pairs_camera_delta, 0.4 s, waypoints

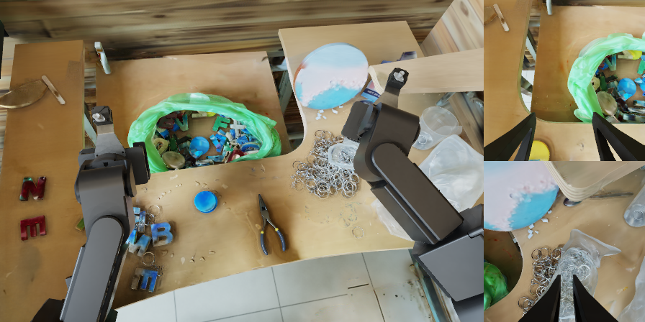R 246 -64 685, 12 -7 99, 92 37 -9, 13. L -230 -12 648, -21 -29 93, 97 -14 17, 60. Camera 750, 10 -43 -90

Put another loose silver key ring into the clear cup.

R: position x=-114 y=+32 z=+12 rotation rx=-0.4 ry=-1.3 rz=-1.1 grip=+1 | L: position x=+0 y=+0 z=+0 rotation rx=-0.1 ry=+0.1 rz=+0.0 grip=+1
